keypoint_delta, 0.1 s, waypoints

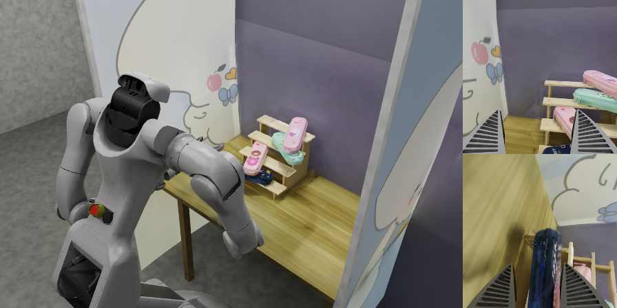R 26 1133 1461, 12 35 93, 4 -94 35, 68. L -85 957 1483, 58 9 81, 81 -2 -58, 103. Base. Camera 1215, 0 56 83, 100 0 0

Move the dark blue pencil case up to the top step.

R499502502501497501500505499 L500500500504500498496501502 B499501500
